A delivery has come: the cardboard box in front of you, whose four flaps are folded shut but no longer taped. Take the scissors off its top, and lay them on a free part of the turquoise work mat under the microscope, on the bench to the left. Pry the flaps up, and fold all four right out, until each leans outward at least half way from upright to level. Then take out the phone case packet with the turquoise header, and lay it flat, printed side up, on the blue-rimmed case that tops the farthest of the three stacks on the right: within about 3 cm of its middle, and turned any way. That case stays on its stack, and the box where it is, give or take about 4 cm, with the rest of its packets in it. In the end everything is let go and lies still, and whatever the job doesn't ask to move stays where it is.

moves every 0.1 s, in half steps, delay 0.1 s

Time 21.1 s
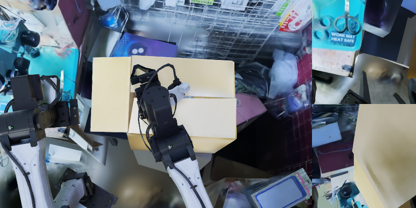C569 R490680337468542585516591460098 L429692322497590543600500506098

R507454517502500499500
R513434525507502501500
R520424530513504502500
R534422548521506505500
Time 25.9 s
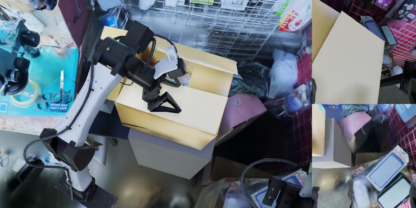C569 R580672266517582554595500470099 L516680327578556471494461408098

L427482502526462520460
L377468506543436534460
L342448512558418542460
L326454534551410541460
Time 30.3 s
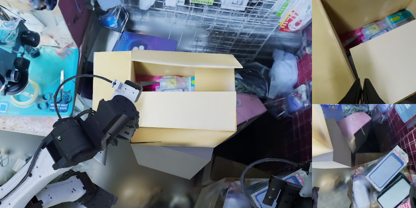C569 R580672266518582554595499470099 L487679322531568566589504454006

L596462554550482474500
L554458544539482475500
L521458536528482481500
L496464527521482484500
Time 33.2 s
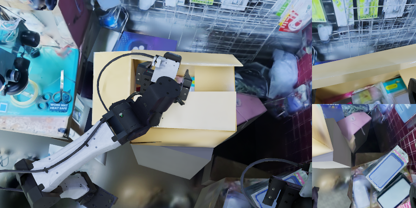C569 R580672266518582554595499470099 L509674350528538588595505468098

L534442584516494492500
L535450597514494493500
L531472612509494495500
L530494618504498498500
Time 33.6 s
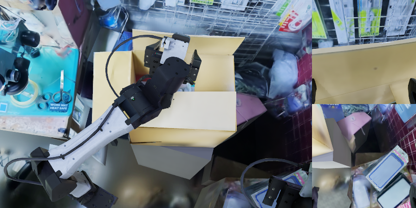C569 R580672266518582554595499470099 L514668364524532592596504473098

L528520610497500499500
L526540602492504502500
L522556581488506502500
L518564569486506503500
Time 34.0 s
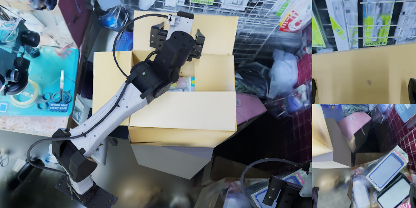C569 R580672266518582554595499470099 L517674381522536591597503475098

L510532506480524506500
L503496453477542508500
L498472413480566513500
L493454391485584515500
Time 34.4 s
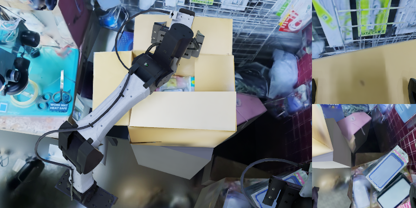C569 R580672266518582554595499470099 L518679379532546582592504461098

L490456390495596516500
L493480395499606521500
L504510399502612526500
L510524398501616529500
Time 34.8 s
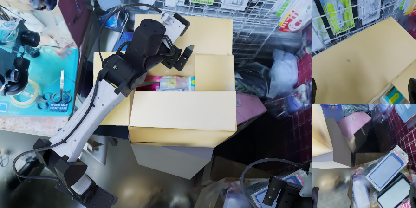C569 R580672266518582554595499470099 L515670366561550562567510426098

L511522391502620526500
L507508388505622522500
L508516390489606513500
L504536387470588511500
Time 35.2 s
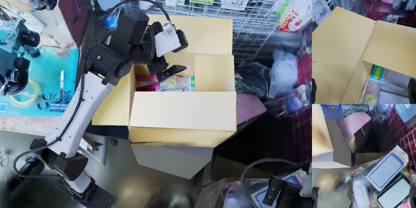C569 R580672266518582554595499470099 L516670354578557527519519404098

L500552383437560505500
L496552385416536503500
L494546393408520501500
L497536403410510500500
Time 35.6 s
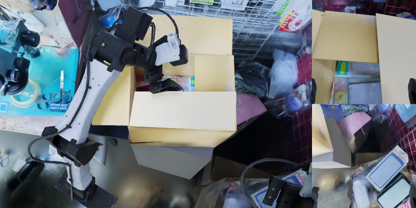C569 R580672266518582554595499470099 L516678340577563491496491400098

L498520431431506498500
L499510455452502498500
L502500474470502495500
L502500483478502496500
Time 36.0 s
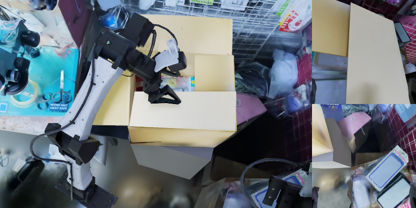C569 R580672266518582554595499470099 L516680334577560477495470405098

L502500486482502496500
L502500487482502496500
L503502492485502497500
L501504497490500498500
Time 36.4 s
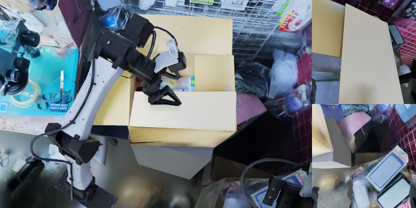C569 R580672266518582554595499470099 L516680332577557473494464407098

hold
hold
hold
hold
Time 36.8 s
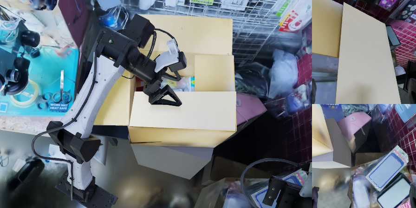C569 R580672266518582554595499470099 L516681332578556472494462408098

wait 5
L507514492498500501500
L514532484495500503500
L519540472
L524530465500502500500
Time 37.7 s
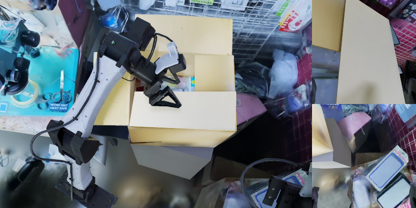C569 R580672266518582554595499470099 L516688331576557468497455411098

L524512456507502496500
L522502455511502494500
L516472465518502495500
L515442477524502499500
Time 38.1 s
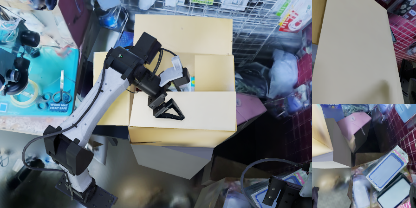C569 R580672266518582554595499470099 L519691323576556466495453412098

L510426477542502503500
L505420461556504507500
L496430432566504513500
L489428409571504515500
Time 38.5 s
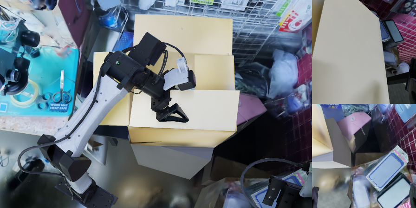C569 R580672266518582554595499470099 L521682320574564480495475403098

L486440381561502518500
L480458375551498521500
L474496385533490524500
L473530397519486524500
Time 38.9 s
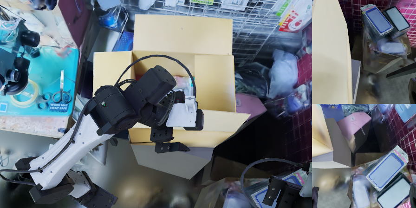C569 R580672266518582554595499470099 L520672295569572491486502401098

L474564415505482527500
L478580428497482524500
L488582455499480516500
L492580472502482508500
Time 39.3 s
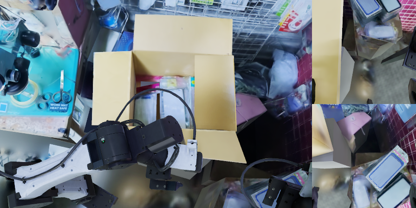C569 R580672266518582554595499470099 L515686279556582491487498401098

L499526521507484496500
L504474559508486485500
L508432597509486478500
L504416613509492473500
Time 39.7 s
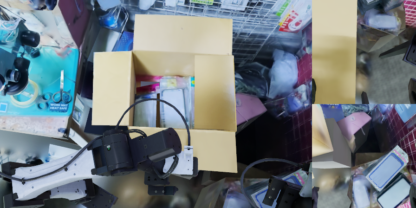C569 R580672266518582554595499470099 L513690285557582496497497400098

L504424613508500476500
L505442610505506479500
L509464608504510482500
L512474611506510481500
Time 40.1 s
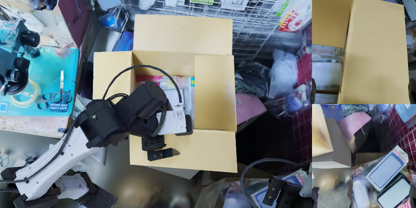C569 R580672266518582554595499470099 L513680306566575501504498400098

L515480612507510478500
L519480614507510478500
L526494615518512475500
L530510615526512473500
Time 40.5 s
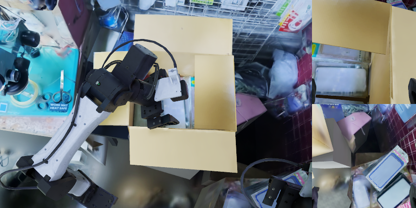C569 R580672266518582554595499470099 L514680326572570501505496400098

L531526594534512474500
L535532585537512476500
L531516560531510482500
L527492540527508486500
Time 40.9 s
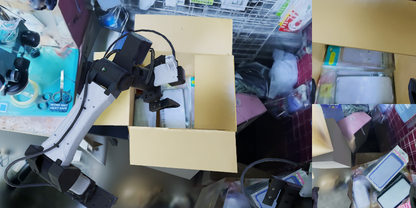C569 R580672266518582554595499470099 L516688337577563505502505400098

L520478526521506489500
L515484515514504493500
L511490512511502494500
L510492511509502495500
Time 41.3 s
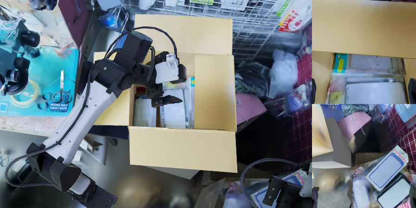C569 R580672266518582554595499470099 L517686340580560507501511401098

L506494508507502496500
L505498504
hold
L502504499
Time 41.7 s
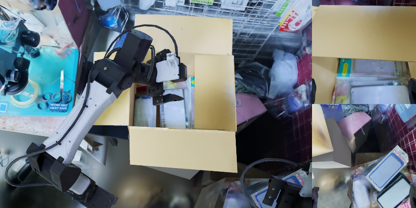C569 R580672266518582554595499470099 L518685341581558509501514401098

L500506500
L499504498
hold
hold
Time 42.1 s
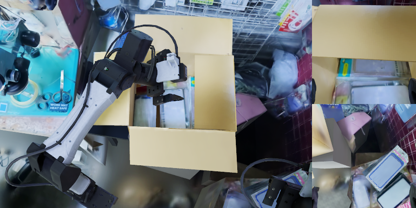C569 R580672266518582554595499470099 L518685341581558509501514401098

R498500501500500500494 L511520499497500499500
R500500500500500500494 L521540498498500496500
L530556498496500493500
L537550497499500489500
L546522498504500487500
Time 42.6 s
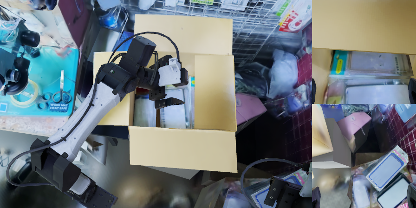C569 R580672266518582554595499470093 L520697340580560506500509400098

L555502501506500486500
L560492503509500486500
L559500505505498488500
L543482505502496495500
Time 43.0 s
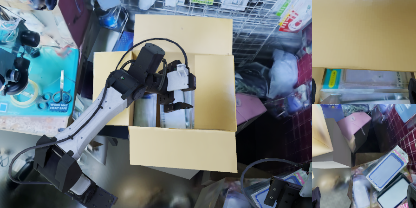C569 R580672266518582554595499470093 L529698339584554505498512401098

L530454505501494497500
L529416503503494496500
L533388499506494495500
L550386488503494494500
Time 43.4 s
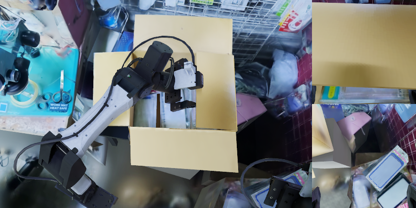C569 R580672266518582554595499470093 L533690339585552505498513401098

L558400481498494496500
L579426479495494498500
L594440478492494497500
L608472478493492499500
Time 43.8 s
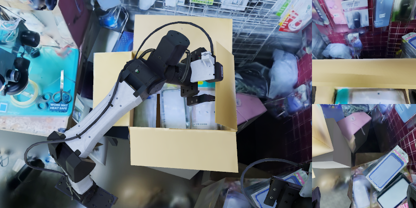C569 R580672266518582554595499470093 L546674336588548504497515401098

L618494479493490499500
L614528486495488503500
L609550493497488506500
L588562504500486509500
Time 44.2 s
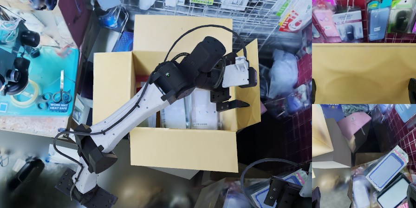C569 R580672266518582554595499470093 L565678331587549501495511401098

L571562511503486510500
L510518515498478510500
L458474515495472507500
L402432515488464506500
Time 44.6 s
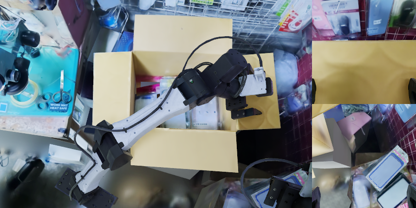C569 R580672266518582554595499470093 L572687330584554504498509400098

L360408508482456509500
R478500527503496501500 L326396503485452510500
R456500554503492501500 L314404498487450514500
R430498586503486501500 L311438483488452520500
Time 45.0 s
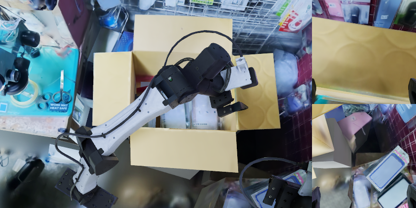C569 R576673270515582555597500474093 L551674331580559514516501401098

R424494600504488498500 L316468481488454524500
R426494609505492497500 L315490479486454530500
R430488613508496498500 L314490480489454531500
R433482614512498496500 L312486476491454530500
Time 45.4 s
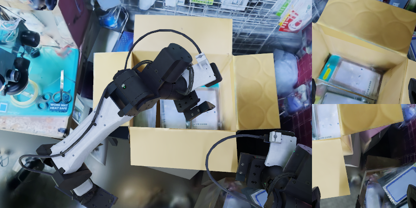C569 R560675287506584554599500488093 L526669327570567525535498406098

R434480616513498495500 L307488472491456530500
R436490619511498494500 L306494465491452525500
R442498623508498494500 L304496462491446522500
R451514627504502491500 L308500456493440517500
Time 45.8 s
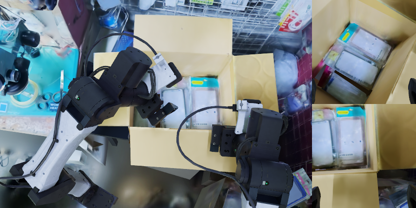C569 R547676306503583556600499496093 L498666324556575535554499416098

R457524626502502487500 L310502455495434512500
R468546616499502485500 L312508456499430507500
R476560605496502484500 L316508458505430504500
R492580576491506482500 L344508464508440503500
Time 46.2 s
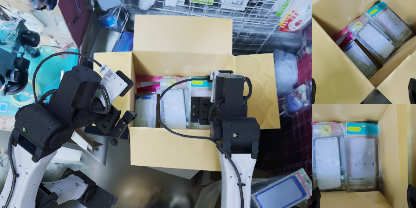C569 R538686326506585552600493500093 L470666317542576550578499437098

R502590560488508481500 L372504470511450503500
R510598542486508482500 L426504480507472505500
R516608535486508482500 L465504489505488504500
R517608532486508482500 L491504496
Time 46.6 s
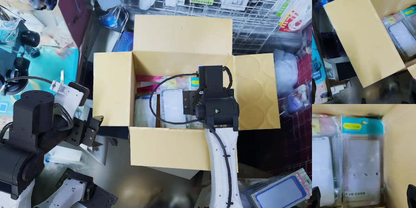C569 R538702332513589543599485500093 L454665313529573562590501456098

R514598531487506484500 L495502496
R508558528496504488500 L493496495
R506524520501504493500 L493496495
R504500512504504495500 L491496496
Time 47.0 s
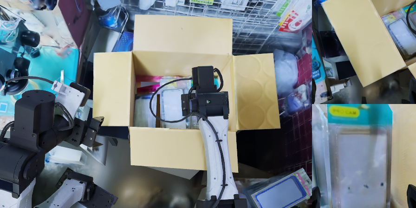C569 R539716335518592536598480500093 L454666313530573561589501455098

R503494510504504495500 L494498497
R502494508504502495500 L495498498
R501496506 L494500501
R501496506 L496500502
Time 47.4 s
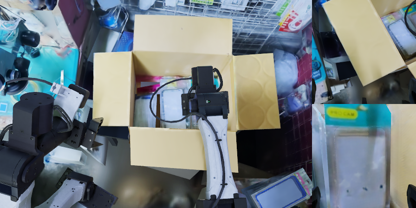C569 R540715336520591537598479499093 L454666312530573562589502455098

hold
hold
hold
hold
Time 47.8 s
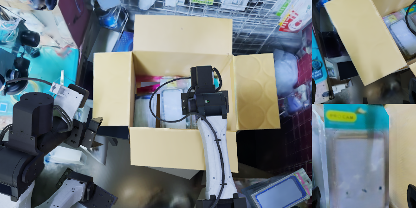C569 R540715336521590537598478498093 L453666312529573562590503456098

hold
R501506497496500502500
R503512496492500502500
R503514496491500500500
R504516491488502502500
R506518486485502501500
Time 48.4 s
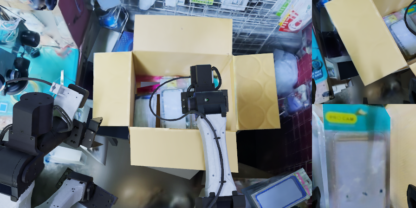C569 R540717337521591536598478498093 L453666312529573562590503456098

R506514486488502502500
R505518484485500501500
R506520481483500502500
R505518484485500501500
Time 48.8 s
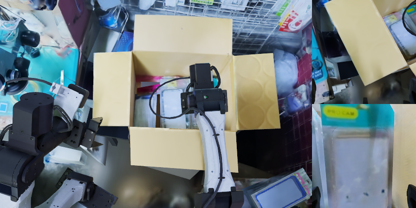C569 R540718337521592532597478499093 L453666312529573562590503456098

R506520481483500502500
R508520480483500502500
R507516483484500504500
R508518480484502504500
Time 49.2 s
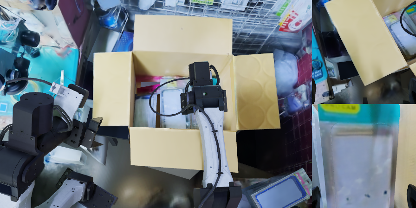C569 R540721337522594527597478500093 L453666312529573562590503456098

R508520480486502503500
R510520479486502503500
R509522482488502504500
R508524485490502503500
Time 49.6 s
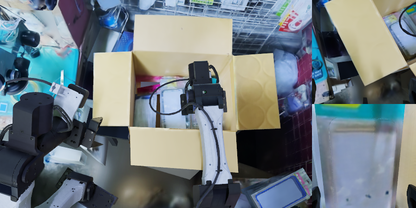C569 R540722336522595524597477501093 L453666312529573562590503456098

R508524485491500505500
R507526487493500504500
R508524489495500503500
R506516490
